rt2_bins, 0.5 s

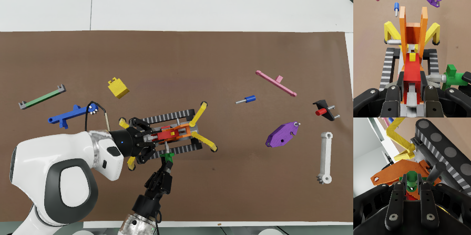R 374 29 138, 82 -41 -39, -12 54 -83, 22. L 468 56 172, 15 -70 -69, -97 -22 1, 25. Camera 462 0 748, 11 0 -99, 0 -100 0

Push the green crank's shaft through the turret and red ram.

0 138 132 129 128 131 125 255 128 128 128 128 128 128 255
